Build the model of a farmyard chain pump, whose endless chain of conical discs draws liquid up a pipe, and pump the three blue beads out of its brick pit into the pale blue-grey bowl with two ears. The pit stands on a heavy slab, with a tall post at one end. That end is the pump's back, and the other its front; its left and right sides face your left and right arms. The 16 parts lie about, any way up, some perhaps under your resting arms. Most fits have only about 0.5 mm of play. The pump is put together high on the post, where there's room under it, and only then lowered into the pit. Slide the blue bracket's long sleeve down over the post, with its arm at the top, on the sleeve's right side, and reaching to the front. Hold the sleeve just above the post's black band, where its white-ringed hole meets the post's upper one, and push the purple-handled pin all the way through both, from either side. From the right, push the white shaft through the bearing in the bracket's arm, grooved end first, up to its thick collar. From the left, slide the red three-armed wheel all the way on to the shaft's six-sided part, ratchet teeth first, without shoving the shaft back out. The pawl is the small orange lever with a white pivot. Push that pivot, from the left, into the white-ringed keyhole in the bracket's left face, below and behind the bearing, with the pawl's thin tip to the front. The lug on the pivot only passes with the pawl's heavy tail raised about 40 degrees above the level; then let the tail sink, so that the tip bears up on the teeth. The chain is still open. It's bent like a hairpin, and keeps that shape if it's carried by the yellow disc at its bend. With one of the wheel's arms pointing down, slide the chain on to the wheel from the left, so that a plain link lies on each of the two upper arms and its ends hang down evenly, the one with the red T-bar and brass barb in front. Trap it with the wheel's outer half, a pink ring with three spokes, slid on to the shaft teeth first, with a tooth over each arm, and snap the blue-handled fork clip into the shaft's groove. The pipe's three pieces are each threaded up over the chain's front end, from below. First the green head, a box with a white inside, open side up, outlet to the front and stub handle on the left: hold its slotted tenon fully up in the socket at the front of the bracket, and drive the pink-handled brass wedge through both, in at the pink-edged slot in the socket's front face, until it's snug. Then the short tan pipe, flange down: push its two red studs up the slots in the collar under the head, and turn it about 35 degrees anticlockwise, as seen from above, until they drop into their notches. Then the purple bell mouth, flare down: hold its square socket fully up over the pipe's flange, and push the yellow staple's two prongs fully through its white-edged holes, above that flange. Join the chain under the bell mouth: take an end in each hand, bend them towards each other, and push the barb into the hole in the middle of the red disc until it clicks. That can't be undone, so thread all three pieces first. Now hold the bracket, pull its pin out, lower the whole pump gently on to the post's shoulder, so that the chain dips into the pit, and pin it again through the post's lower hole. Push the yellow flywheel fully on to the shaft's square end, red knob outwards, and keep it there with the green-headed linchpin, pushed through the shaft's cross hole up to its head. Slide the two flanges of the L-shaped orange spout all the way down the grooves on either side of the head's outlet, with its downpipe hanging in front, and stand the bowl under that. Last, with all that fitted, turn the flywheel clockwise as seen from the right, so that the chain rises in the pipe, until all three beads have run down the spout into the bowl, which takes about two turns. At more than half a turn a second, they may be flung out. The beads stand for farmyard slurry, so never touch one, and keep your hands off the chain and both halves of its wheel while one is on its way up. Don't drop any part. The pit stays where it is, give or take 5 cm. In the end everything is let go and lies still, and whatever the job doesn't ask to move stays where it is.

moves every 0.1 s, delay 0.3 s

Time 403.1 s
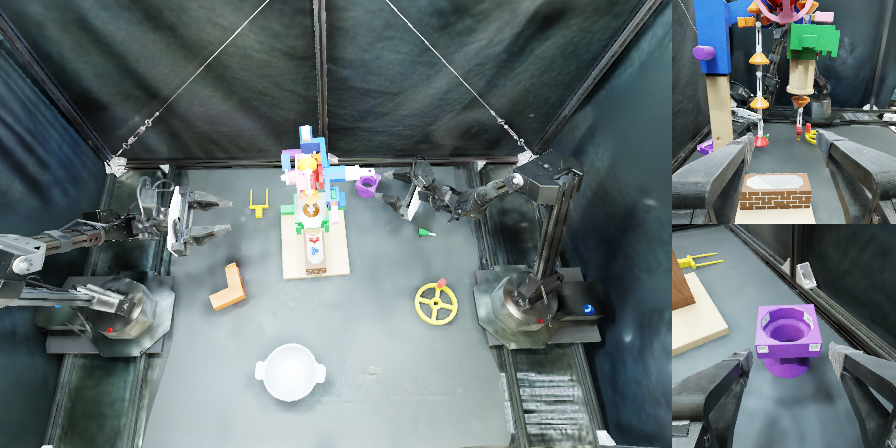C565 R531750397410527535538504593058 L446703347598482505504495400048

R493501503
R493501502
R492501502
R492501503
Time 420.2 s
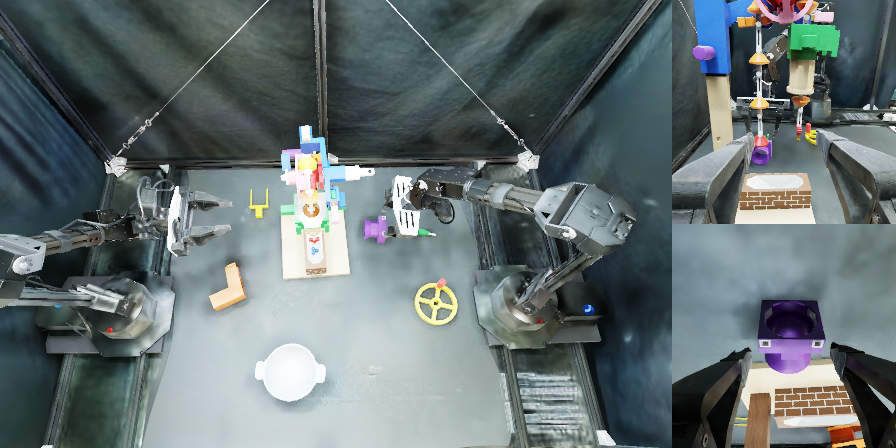C565 R532747366470595507496507400060 L446703347598482505504495400048

R472482508495515517500
R474482509495516516500
R476481511495516516500
R479481514496517516500
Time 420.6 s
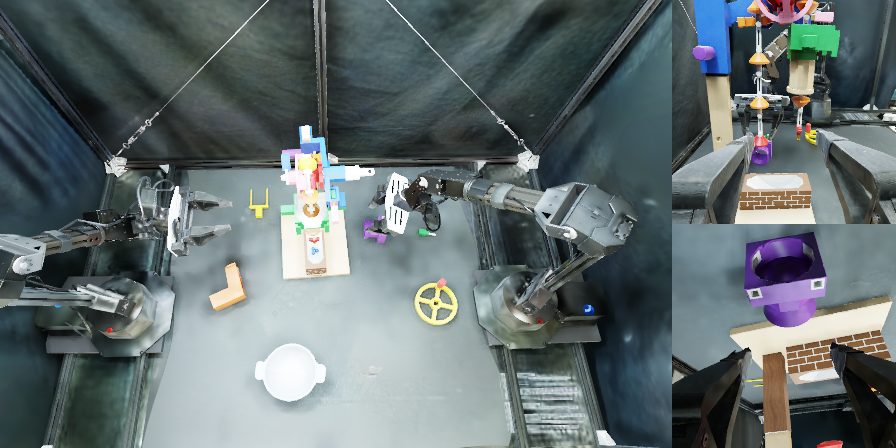C565 R522743367455589509481500402060 L446703347598482505504495400048

R480480515495518516500
R484480517495518515500
R486480517495518514500
R489481518495518514500
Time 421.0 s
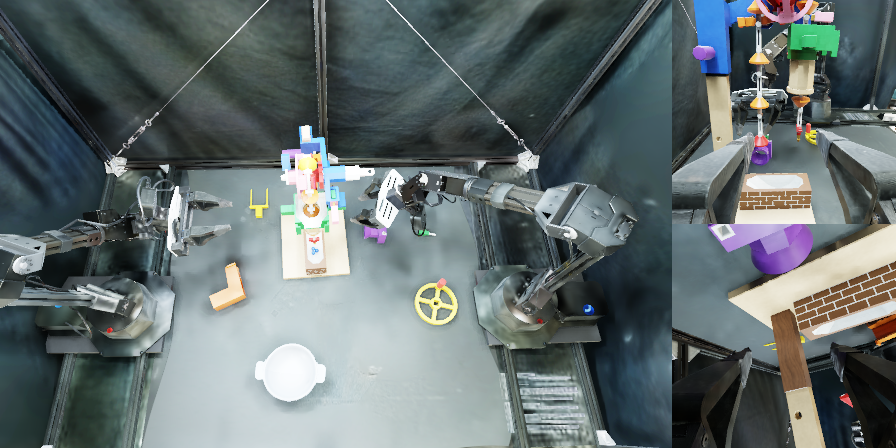C565 R513736371440578515461487409060 L446703347598482505504495400048

R490481520495519514500
R493482521494519513500
R496484521494519512500
R498484521494519512500
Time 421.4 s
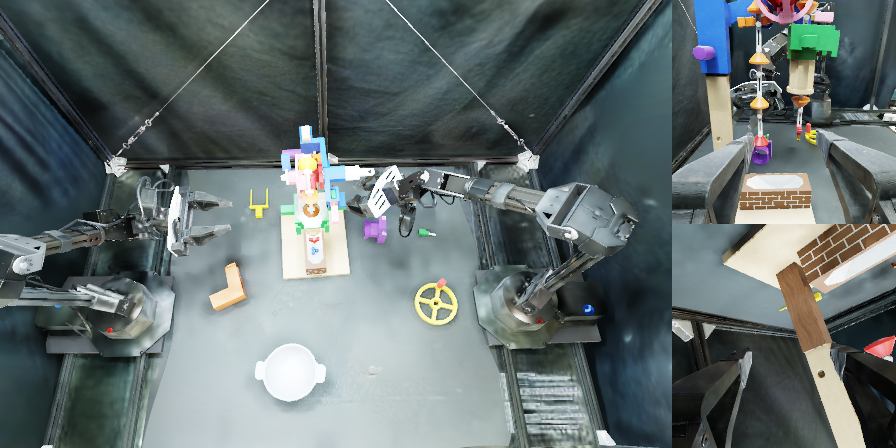C565 R508729378432569524445473421060 L446703347598482505504495400048

R500484522493520512500
R503486522493520511500
R505487521493520510500
R507490521492520510500
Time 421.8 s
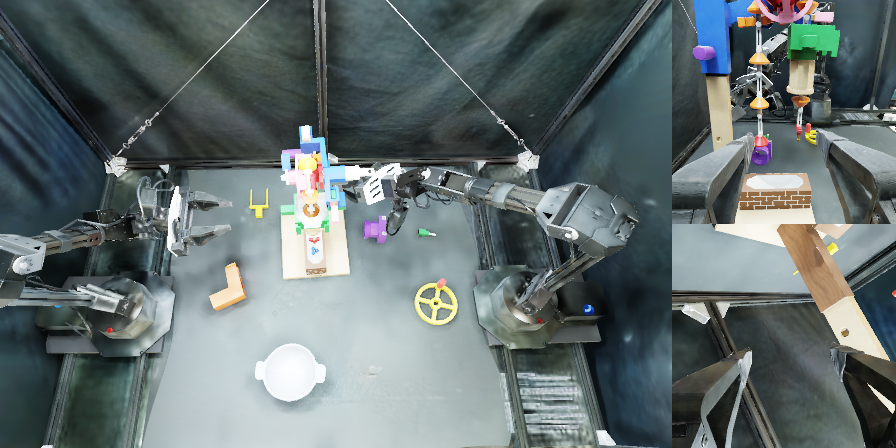C565 R506724384429562534435461435060 L446703347598482505504495400048

R509491520492520510500
R506494513495513507500
R507496511495512506500
R508497511494512506500
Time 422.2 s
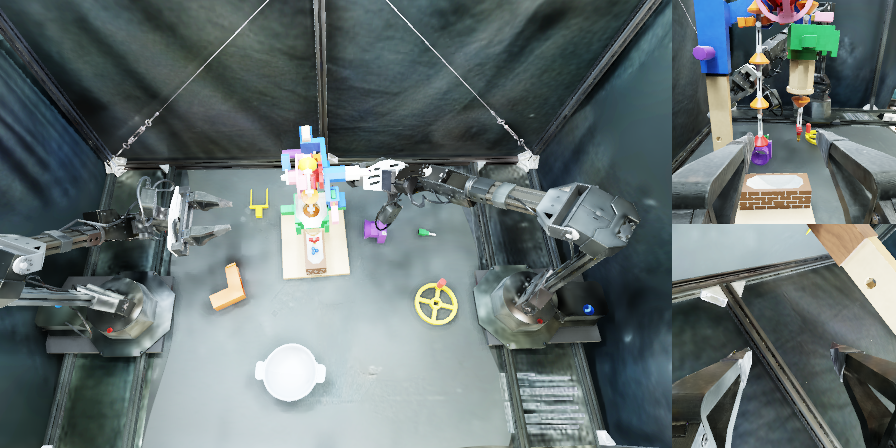C565 R508720393433557547426447458060 L446703347598482505504495400048

R508496511495512506500
R505497507496509504500
R505498506497508504500
R506498506496508504500
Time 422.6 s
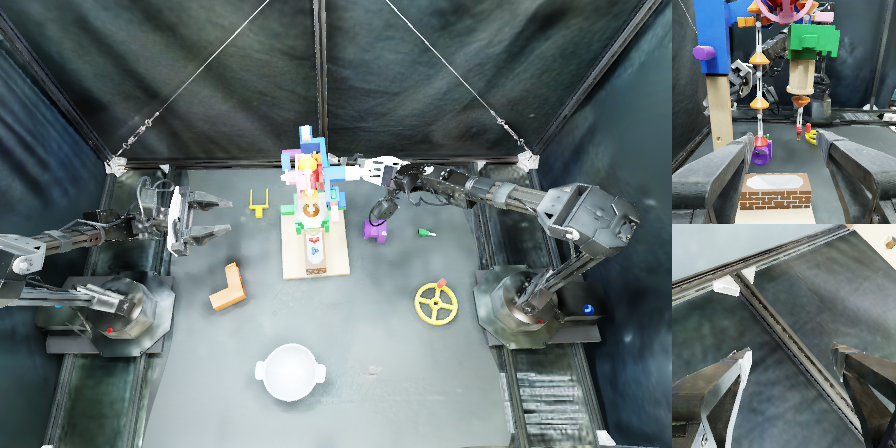C565 R511719397437557553424440473060 L446703347598482505504495400048

R506498506496508504500
R506499506496508504500
R506499505496508504500
R504499503497505503500
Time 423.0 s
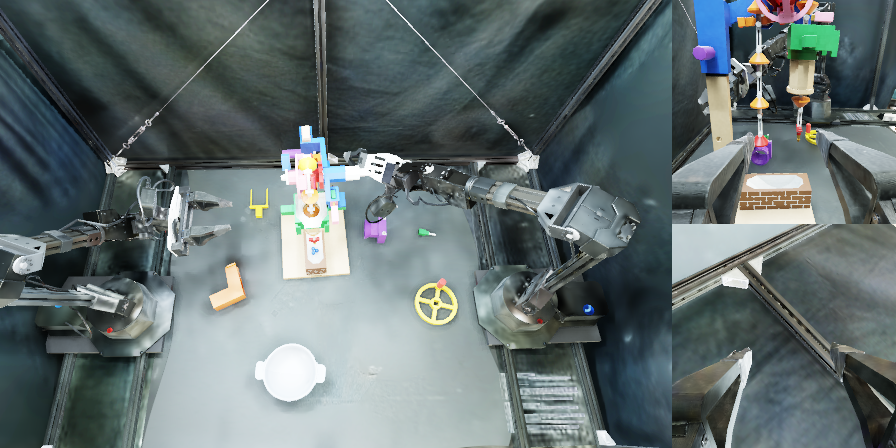C565 R513719400440557557424437484060 L446703347598482505504495400048

R501499502498503501500
hold
hold
hold
